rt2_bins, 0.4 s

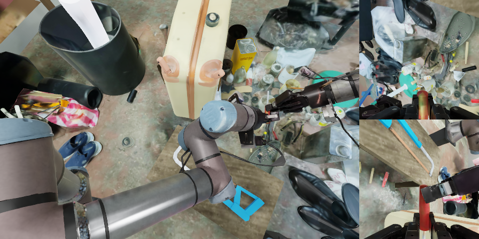R 519 -202 527, -14 73 -66, 0 67 74, 16. L 476 -188 528, 33 -63 -70, 0 74 -67, 15. Camera 228 31 1129, 31 13 -94, 17 -98 -8

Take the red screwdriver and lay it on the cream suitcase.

0 131 116 137 128 128 128 127 128 128 128 128 128 128 255
